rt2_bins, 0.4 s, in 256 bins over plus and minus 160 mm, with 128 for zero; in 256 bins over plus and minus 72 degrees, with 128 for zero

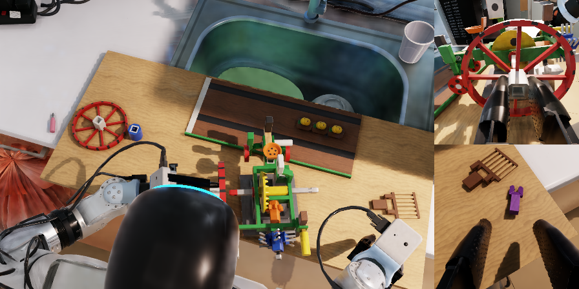R 180 -295 59, 60 -43 -67, -57 -82 0, 44. L 223 6 86, 20 -98 -1, -97 -20 -11, 18. Camera -90 -50 860, 47 8 -88, 16 -99 0

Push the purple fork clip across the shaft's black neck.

0 128 128 128 128 128 128 109 128 127 128 128 128 128 255
